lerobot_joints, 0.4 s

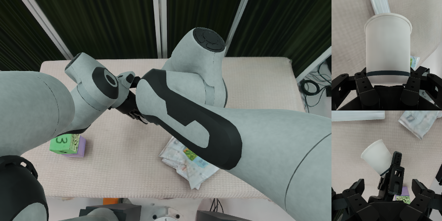R joints 32 -8 3 -138 30 138 54, 394 85 243, -4 37 -93, -100 -8 1, 85. L joints 14 0 -19 -148 -49 125 4, 376 101 136, -19 -61 -77, -21 -74 64, 52. Camera 119 19 871, 38 4 -92, 8 -100 -1
{"right_j1.pos": 32.2, "right_j2.pos": -7.6, "right_j3.pos": 2.6, "right_j4.pos": -138.0, "right_j5.pos": 29.8, "right_j6.pos": 137.8, "right_j7.pos": 54.3, "right_grip.pos": 100, "left_j1.pos": 14.2, "left_j2.pos": -0.4, "left_j3.pos": -18.7, "left_j4.pos": -147.7, "left_j5.pos": -49.1, "left_j6.pos": 124.7, "left_j7.pos": 3.9, "left_grip.pos": 61}

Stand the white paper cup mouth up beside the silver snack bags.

{"right_j1.pos": 32.2, "right_j2.pos": -7.6, "right_j3.pos": 2.4, "right_j4.pos": -138.0, "right_j5.pos": 29.8, "right_j6.pos": 137.8, "right_j7.pos": 54.3, "right_grip.pos": 100, "left_j1.pos": 15.3, "left_j2.pos": -4.0, "left_j3.pos": -16.1, "left_j4.pos": -152.2, "left_j5.pos": -59.0, "left_j6.pos": 126.3, "left_j7.pos": 37.9, "left_grip.pos": 60}
